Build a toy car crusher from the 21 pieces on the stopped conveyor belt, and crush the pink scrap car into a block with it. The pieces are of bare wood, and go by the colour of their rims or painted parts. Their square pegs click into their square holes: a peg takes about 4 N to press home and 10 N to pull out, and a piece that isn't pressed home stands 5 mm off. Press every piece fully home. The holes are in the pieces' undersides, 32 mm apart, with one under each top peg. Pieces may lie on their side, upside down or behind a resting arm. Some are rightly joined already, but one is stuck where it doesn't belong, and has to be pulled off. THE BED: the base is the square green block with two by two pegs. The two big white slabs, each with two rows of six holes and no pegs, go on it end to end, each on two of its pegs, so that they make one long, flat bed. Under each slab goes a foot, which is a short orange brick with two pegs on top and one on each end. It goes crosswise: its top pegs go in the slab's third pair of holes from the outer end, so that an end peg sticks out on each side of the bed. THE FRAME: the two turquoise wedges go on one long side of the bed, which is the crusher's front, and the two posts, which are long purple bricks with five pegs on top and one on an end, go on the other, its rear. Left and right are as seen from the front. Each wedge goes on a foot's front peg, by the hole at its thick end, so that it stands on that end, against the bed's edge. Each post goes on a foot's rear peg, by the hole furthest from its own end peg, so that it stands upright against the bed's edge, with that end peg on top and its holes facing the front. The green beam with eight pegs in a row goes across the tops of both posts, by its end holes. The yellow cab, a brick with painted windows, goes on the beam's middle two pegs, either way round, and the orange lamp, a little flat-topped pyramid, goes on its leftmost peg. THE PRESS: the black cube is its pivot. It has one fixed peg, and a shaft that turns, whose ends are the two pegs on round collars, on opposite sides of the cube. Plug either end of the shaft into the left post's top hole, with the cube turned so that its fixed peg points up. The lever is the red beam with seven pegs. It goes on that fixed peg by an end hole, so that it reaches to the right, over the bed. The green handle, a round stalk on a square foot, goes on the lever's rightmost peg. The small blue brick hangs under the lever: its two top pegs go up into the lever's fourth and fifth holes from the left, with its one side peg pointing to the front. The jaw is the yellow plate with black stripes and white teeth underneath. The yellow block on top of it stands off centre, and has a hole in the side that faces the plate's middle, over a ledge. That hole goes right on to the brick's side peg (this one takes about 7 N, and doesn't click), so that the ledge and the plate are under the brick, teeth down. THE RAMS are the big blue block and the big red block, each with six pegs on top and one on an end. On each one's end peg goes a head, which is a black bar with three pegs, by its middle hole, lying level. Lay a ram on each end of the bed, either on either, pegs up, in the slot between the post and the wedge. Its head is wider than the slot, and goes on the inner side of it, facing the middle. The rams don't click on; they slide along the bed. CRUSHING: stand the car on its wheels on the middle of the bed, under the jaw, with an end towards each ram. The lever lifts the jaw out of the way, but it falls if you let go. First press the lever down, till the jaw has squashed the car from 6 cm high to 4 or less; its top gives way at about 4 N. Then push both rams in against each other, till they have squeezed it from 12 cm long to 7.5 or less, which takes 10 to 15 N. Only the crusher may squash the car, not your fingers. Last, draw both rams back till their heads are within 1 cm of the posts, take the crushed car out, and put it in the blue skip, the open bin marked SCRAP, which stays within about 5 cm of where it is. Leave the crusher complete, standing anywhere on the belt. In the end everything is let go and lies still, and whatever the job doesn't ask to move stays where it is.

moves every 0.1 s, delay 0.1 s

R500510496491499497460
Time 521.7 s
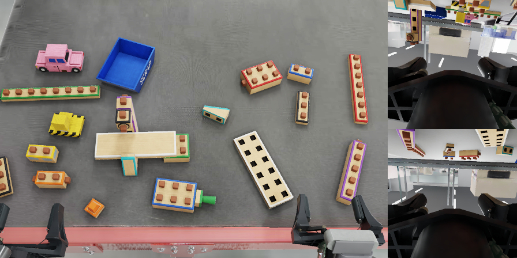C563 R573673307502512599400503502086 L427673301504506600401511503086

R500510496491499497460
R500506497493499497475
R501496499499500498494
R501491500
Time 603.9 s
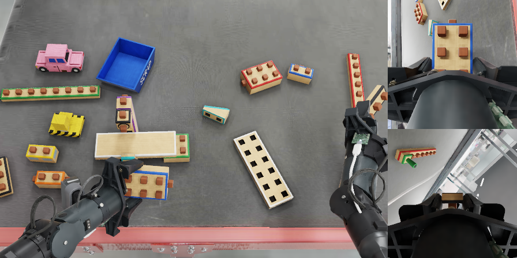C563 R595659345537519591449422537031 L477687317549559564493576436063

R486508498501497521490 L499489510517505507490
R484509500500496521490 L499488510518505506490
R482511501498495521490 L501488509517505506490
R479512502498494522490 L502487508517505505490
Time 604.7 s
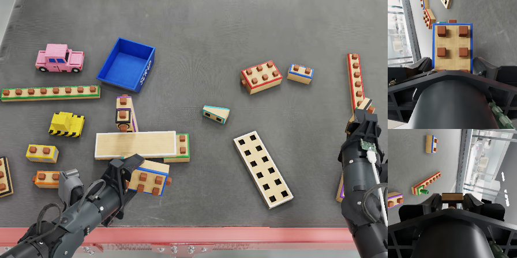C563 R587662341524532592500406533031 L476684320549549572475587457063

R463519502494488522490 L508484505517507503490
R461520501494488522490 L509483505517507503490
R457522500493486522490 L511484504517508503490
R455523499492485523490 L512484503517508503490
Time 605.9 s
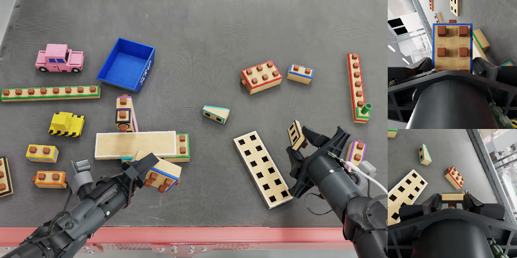C563 R557674335476548585547430553031 L482677321559535573458590491063

R442525480486479522490 L519487497514510500490
R447520481487480520490 L517487498512509499490
R450516482488481519490 L515488497511508499490
R450514481488481520490 L515488497511508499490
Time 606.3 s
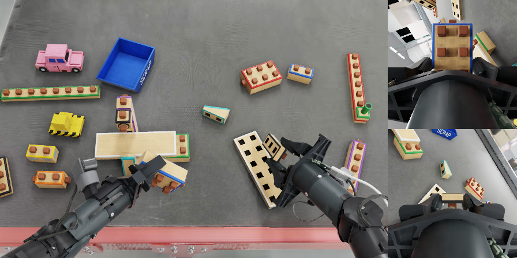C563 R548678331462551577550441564031 L485677321562532571455589500063

R450512479488481521490 L515487498510507498490
R449509478488481522490 L516488498510508498490
R449507476488481523490 L516488498510508499490
R449505475488481524490 L517487498510508499490
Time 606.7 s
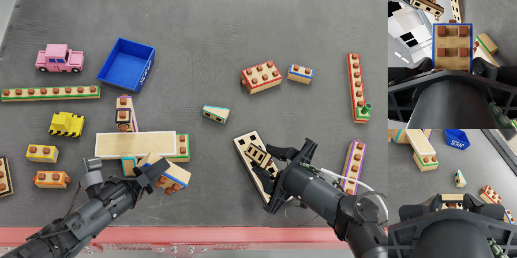C563 R541681328449552569550453573031 L487677321565531570452588505063

R448506471486480526490 L518487498510509499490
R448505467485479526490 L520488497510510499490
R455502471488482523490 L518487497510509498490
R458500471488483522490 L518487498508508497490
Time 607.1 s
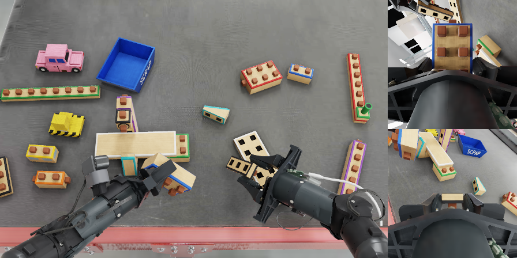C563 R531685321435551556547469583031 L490678320568531566449585512063

R461498472489484521490 L518487500508507497490
R462497471489484521490 L518488500507507497490
R465495474490486520490 L516488499507506496490
R467493475491487520490 L515488498507506496490
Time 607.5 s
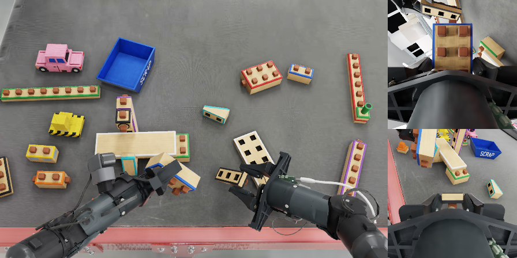C563 R527688317429551548543479588031 L492678321569532565448584515063

R469491476491488520490 L514487498507506496490
R469490475491487520490 L514486499507506496490
R469490475492487520490 L515486499507506496490
R470489475492488520490 L514487499507506496490
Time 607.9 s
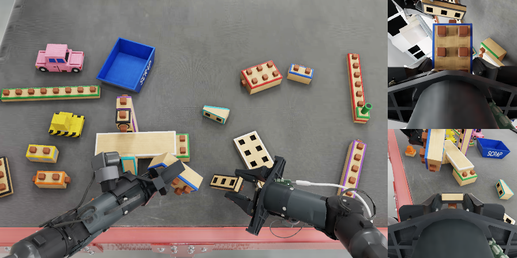C563 R525689315426551544542484589031 L494679322570532564447583516063

R470489475492488520490 L514487498507506496490
R472487478493488519490 L513487498507506496490
R474485480494489518490 L512486497506505496490
R476484482495490517490 L511486497506505495490
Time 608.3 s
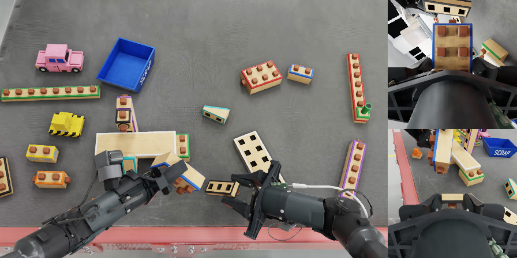C563 R524690313423550540540489591031 L495679322571532563447583518063

R476484482496490517490 L510486497506504495490
R476484482496490517490 L510487497506504495490
R476484482496490517490 L510486497506504495490
R477483482496491517490 L509486498505504495490
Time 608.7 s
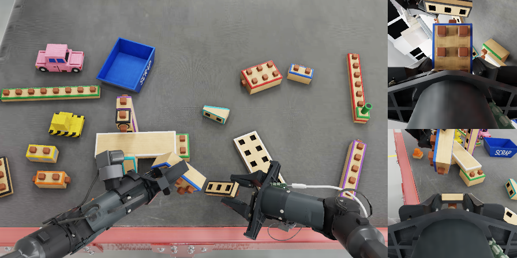C563 R523690313423550539540490591031 L495679322571532563446582519063

R477483482496491517490 L509486498505504495490
R478483483497491515490 L509486498505504495490
R479483484497491514490 L508487498505504495490
R480483484497491514490 L508487498505504495490
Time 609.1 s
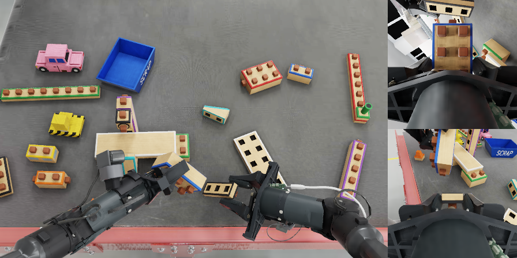C563 R522690312422549538539492592031 L496679322571532563447582519063

R481483485497492514490 L508487498505503495490
R481483485498492514490 L508487498505503495490
R481483485498491514490 L508487498505503495490
R481483485498491514490 L508487498505504495490
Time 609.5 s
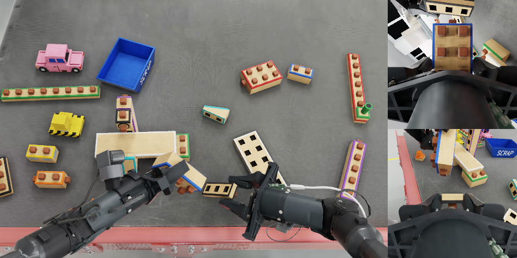C563 R522690312421549538539492592031 L496679322571532563446582519063

R481483485498491514490 L508487498505504495490
R481483485498491514490 L508487498505504495490
R481483485498491514490 L508487498505503495490
R482483486498492513490 L508487498505503495490
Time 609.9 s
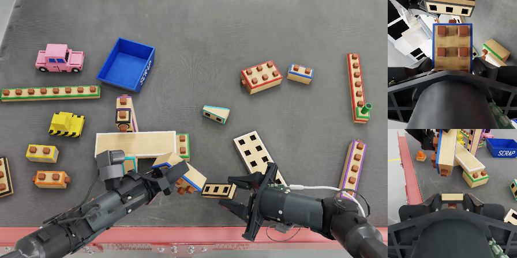C563 R522690312420548536538494592031 L496679322571532562446582519063

R485484487499493512490 L508487498505503495490
R487486489500494510490 L508487498505504495490
R488487489500494509490 L508487498505504495490
R488487490500494508490 L508487497505504495490
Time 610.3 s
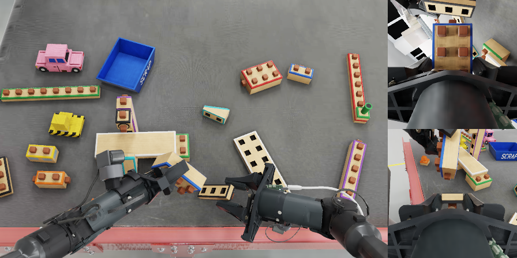C563 R520689311418546535537496593031 L496679322571532563446582519063

R489487489499494508490 L508487498505503495490
R489487489499495508490 L508487498505503495490
R489486490499495508490 L508487498505503495490
R489487490500494508490 L508487498505504495490
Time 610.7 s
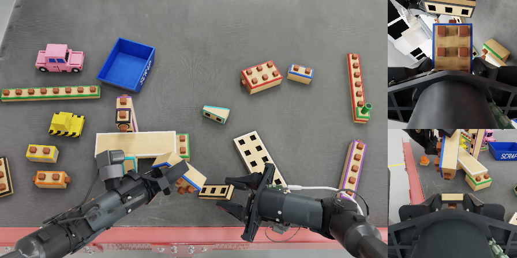C563 R520689311418546535537496593031 L495679322571532563446582519063

R489487489500494508490 L508487497505504495490
R489487489500494508490 L509487497505504495490
R489487489500494508490 L508487498505503495490
R489487490500494508490 L508487498505503495490
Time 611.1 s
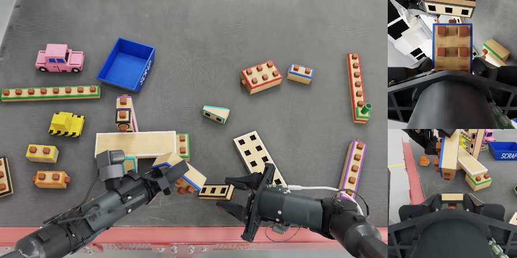C563 R520689311418546535538496593031 L496679322571532563446582519063

R489487489500494508490 L508487498505504495490
R489487489500494508490 L509487497505504495490
R488486489500494508490 L509487497505504495490
R488486489500494508490 L508487498505503495490
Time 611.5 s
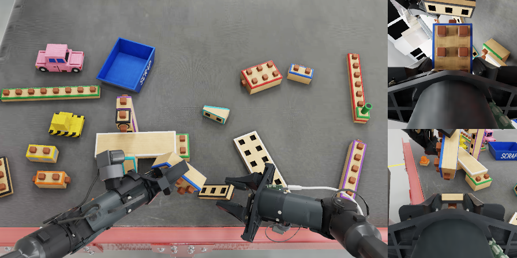C563 R520689311418546535538496593031 L496679322571532563446582519063

R489487490500494508490 L508487498505503495490
R489487490500494508490 L508487498505504495490
R489487490500494508490 L508487497505504495490
R489487489500494508490 L508487497505504495490
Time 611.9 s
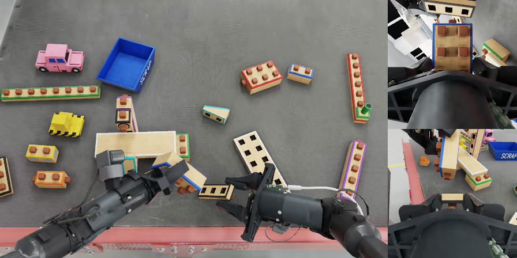C563 R520689311418546535538496593031 L496679322571532563446582519063

R489487489500494508490 L508487498505503495490
R490488490500495507490 L508487498505503495490
R491489491500495507490 L508487498505504495490
R491489491500495507490 L508487498505504495490
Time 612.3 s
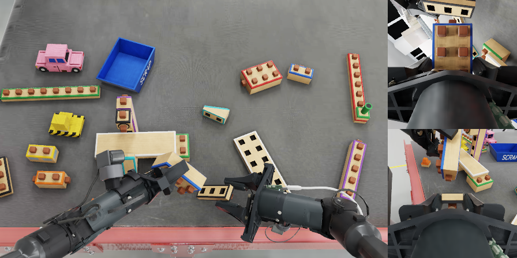C563 R520689310417545534537497593031 L496679322571532563446582519063

R491489491500495506490 L508487497505504495490
R491489491500495506490 L508487498505503495490
R491489491500495506490 L508487498505503495490
R491489492500496506490 L508487498505503495490
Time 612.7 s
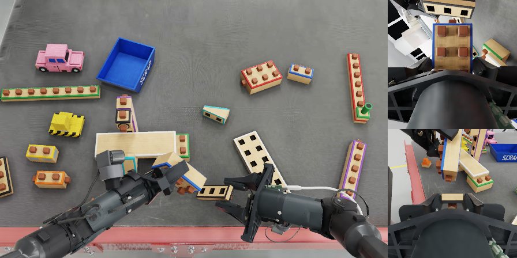C563 R520689310417544534537497593031 L496679322571532563446582519063

R492490492500496506490 L508487498505504495490
R492490492500496506490 L509487497505504495490
R492490492500496506490 L508487497505504495490
R491490492500496506490 L508487498505503495490
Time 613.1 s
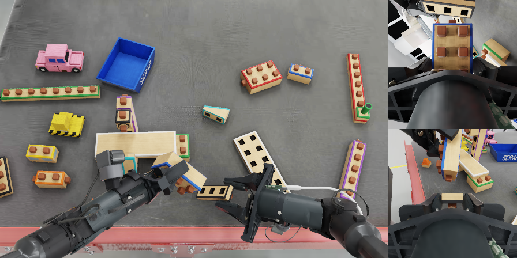C563 R520689310417544534536497593031 L496679322571532563446582519063

R492489492500496506490 L508487498505503495490
R492489492500496506490 L508487498505504495490
R492490492500496506490 L509487497505504495490
R492490492500496506490 L508487497505504495490
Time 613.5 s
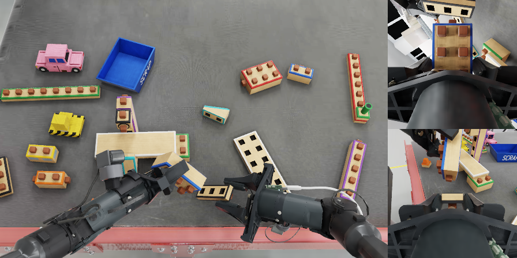C563 R520689310417544534536497593031 L496679322571532563446582519063

R492490492500496506490 L508487498505503495490
R492490492500496506490 L508487498505503495490
R492490492500496506490 L508487498505504495490
R492490493500496506490 L508487497505504495490
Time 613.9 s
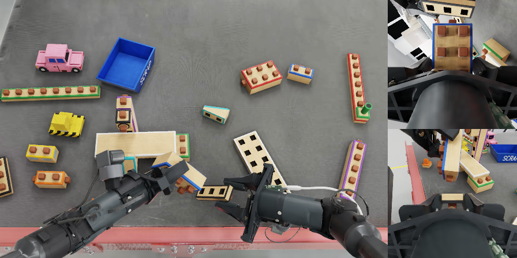C563 R519688310416543533536497593031 L495679322571532563446582519063

R494492494500497504490 L509487497505504495490
R497495496500498503490 L508487498505503495490
R498497498 L508487498505503495490
R498497498 L508487498505504495490
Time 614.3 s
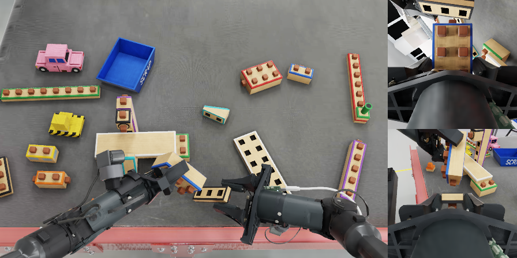C563 R518687309414541531534499594031 L496679322571532563446582519063

R498497498 L508487497505504495490
R498498498 L508487497505504495490
R498498498 L508487498505503495490
R498498498 L508487498505503495490
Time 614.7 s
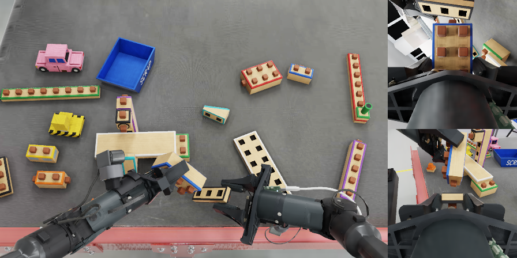C563 R518686308414541531534499594031 L496679322571532563446582519063

R498498498 L508487498505503495490
R498498498 L508487497505504495490
R499498499 L509487497505504495490
L509487497505504495490
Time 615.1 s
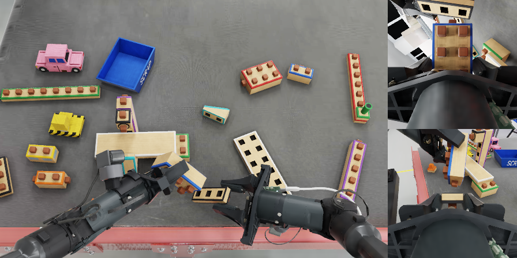C563 R518686308414540531533499594031 L495679322571532563446582519063

L508487497505504495490
L508487497505504495490
L508487497505504495490
L508487498505503495490
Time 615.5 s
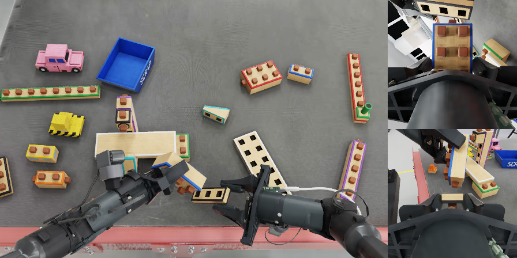C563 R517686308413540530533499594031 L496679322571532563446582519063

L508487498505503495490
L508487498505503495490
L508487497505504495490
L509487497505504495490
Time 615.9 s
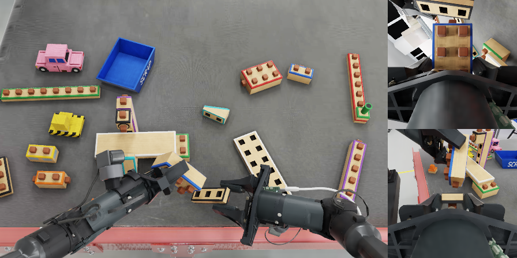C563 R517686308413539530533499595031 L495679322571532563446582519063

L509487497505504495490
L508487497505504495490
L508487497505504495490
L508487497505504495490
L508487498504503495490
L508487498504503495490
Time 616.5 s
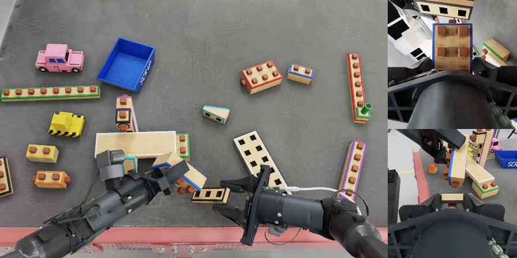C563 R517686308413540530533499595031 L496678322571532563446582520063

L508488498504503495490
L508488498504503495490
L507488498504503495490
L507489498504503495490
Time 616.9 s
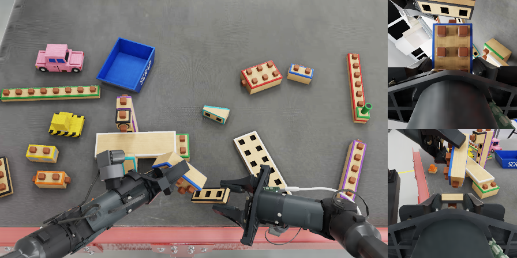C563 R517686308413540530533499595031 L496678322572531563447582520063

L507489498504503495490
L507490498504503496490
L506490498503503496490
L506491498503503496490
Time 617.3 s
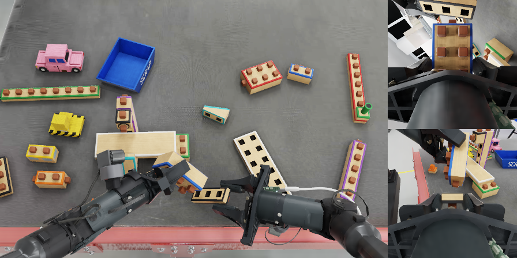C563 R517686308413540530533499595031 L496678322572530563447583521063

L506491498503502496490
L506490499504502496490
L506490499504502496490
L506491499504502496490
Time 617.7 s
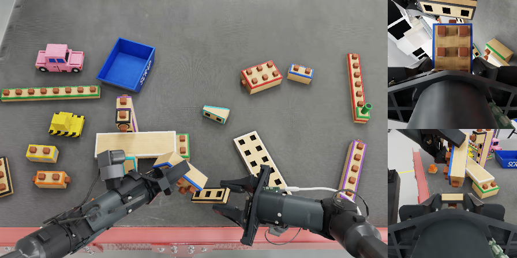C563 R517686308413540530533499595031 L496678322572530562447583521063

L506491499504502496490
L506490498504503496490
L506490498503503496490
L506490498503503496490
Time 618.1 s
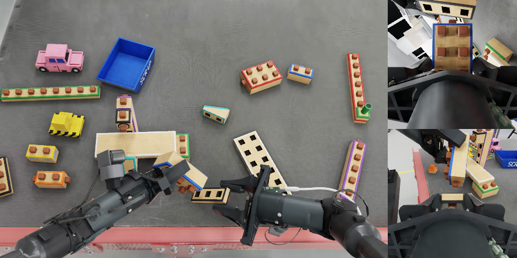C563 R517686308413540530533499595031 L496678322572530562447582521063

L506490498503502496490
L505490499504502496490
L505490499504502496490
L506490499504502496490
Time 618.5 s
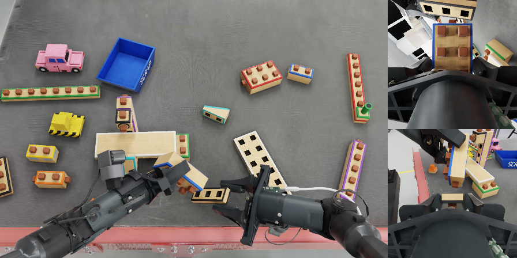C563 R517686308413540530533499595031 L496678322572530562448583521063

L506490499504502496490
L505490499504502496490
L506490498504502496490
L506490498504503496490
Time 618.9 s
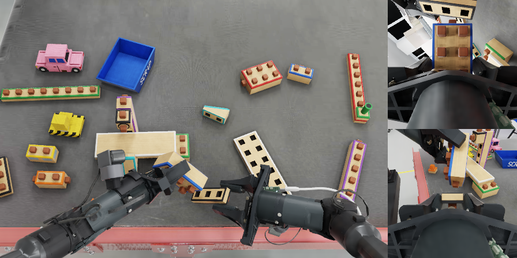C563 R517686308413540530533499595031 L496678322572530562447583521063

L506490498504503496490
L506490498503502496490
L506490499503502496490
L505490499503502496490
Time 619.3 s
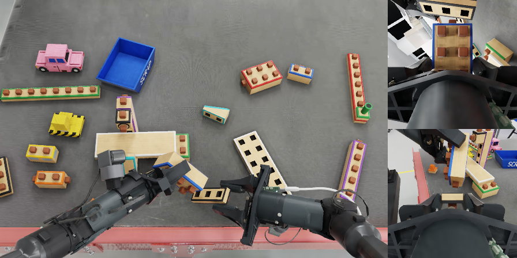C563 R517686308413539530533499595031 L496678322572530562448583521063

L505490498503502496490
L506490498503502496490
L506490499503502496490
L505490499503502496490
L505491499503502496490
L505490499503502496490
L505490499503502496490
L505490499503502496490
L505490499503502496490
L505491499503502496490
L505491499503502497490
L504494499503502498490
L503495499502502498490
L503496499
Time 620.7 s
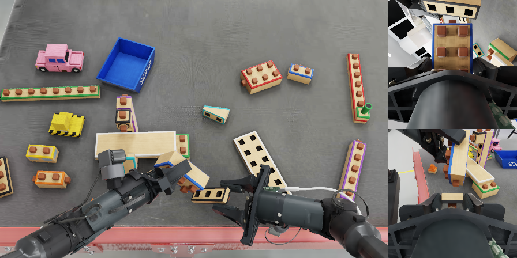C563 R517686308413539530533499595031 L497676322573528562449583522063

L503496499
L502497500
L502497500
L502497500
L502497500
L502497500
L502497500
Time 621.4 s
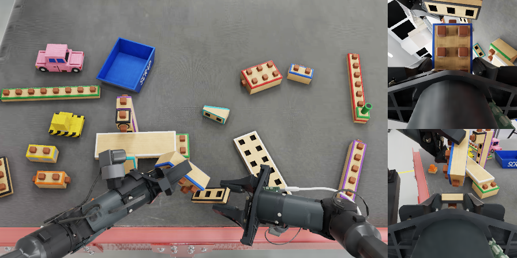C563 R517686308413539530533499595031 L497676322574527562450583523063

L501497500
L501498500
L501498500
R497499505501501497490 L501498500
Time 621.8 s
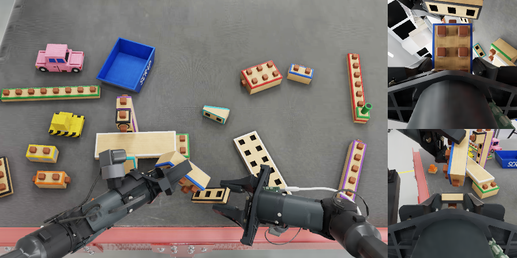C563 R517686308413539530533499595031 L498676322574527561450583524063

R494498511502503495490 L501498500
R494498513502504494490 L501498500
R496498512503504495490 L501498500
R497494509503503498490 L501499500
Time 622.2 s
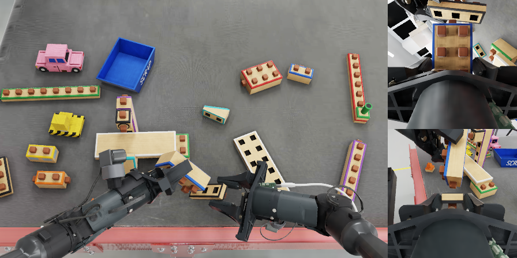C563 R516686311416543532534497594031 L498676322574526561451584524063

R496491507503502499490 L501500499
R496490506502502500490 L501501499500500501490
R496490505502502501490 L501502498
R498491504503502501490 L501504498
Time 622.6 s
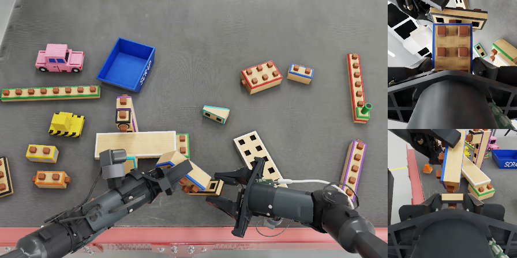C563 R514685312416543533535497594031 L498676322575526561451584524063

R499491503503501501490 L500505498500500502490
R500489502503501501490 L500506498
R501486501503501501490 L500507498499501503490
R500486499503500501490 L500506498499501503490
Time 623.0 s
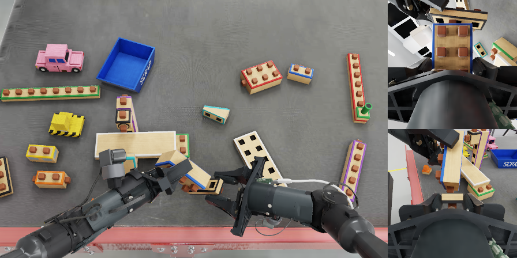C563 R514684312416543533536498593031 L498675322574525562451584524063

R499486497504499501490 L500507498499500503490
R497488495504499501490 L500506498
R495489494504498501490 L500506498
R494491494503499500490 L500506498499501502490
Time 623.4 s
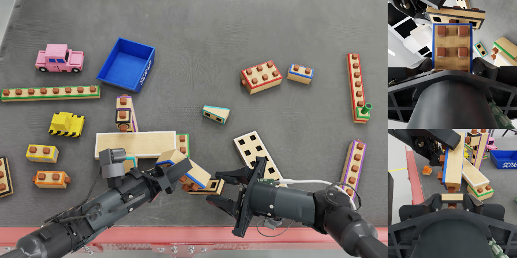C563 R515683312416543534536497593031 L498675322574525562451584524063

R493493494503500499490 L500506497
R494493497500502496490 L501505497
R495494500498504493490 L501505496
R497493503497507492490 L502505496
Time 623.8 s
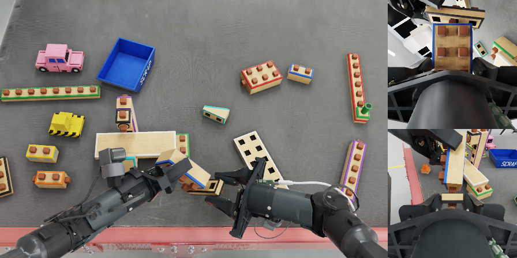C563 R514683311419547536538496592031 L497675323574525562451584524063

R499492506498508492490 L502504496
R500491507497509495490 L502503496
R501491508496510499490 L502503495
R498485510499508502490 L504507493499503503490
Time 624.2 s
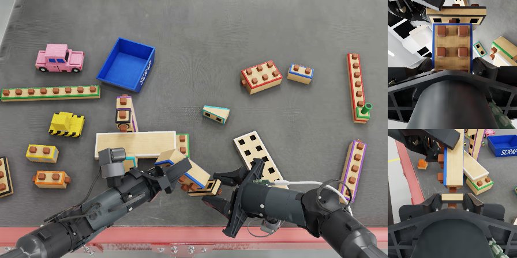C563 R513684311425555537544501590031 L497675323574526562450583524063

R495479512503506503490 L505512490499504505490
R494474512505504504490 L506516487499505506490
R492470512506504506490 L508520484499506508490
R492467512507503507490 L508522482499507509490
